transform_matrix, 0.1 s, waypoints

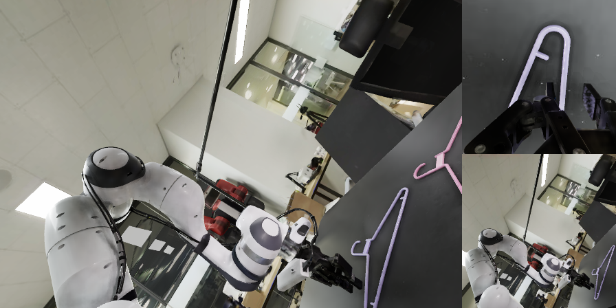R 389 106 41, -1 1 -100, -1 100 1, 32. Camera 21 -480 378, 68 71 19, 47 -23 -85
matrix: -1.000 -0.013 -0.010 0.389 -0.013 1.000 0.007 0.106 0.010 0.007 -1.000 0.041; gripper: 0.032

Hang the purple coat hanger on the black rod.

matrix: -1.000 -0.005 -0.003 0.393 -0.005 1.000 -0.001 0.105 0.003 -0.001 -1.000 0.039
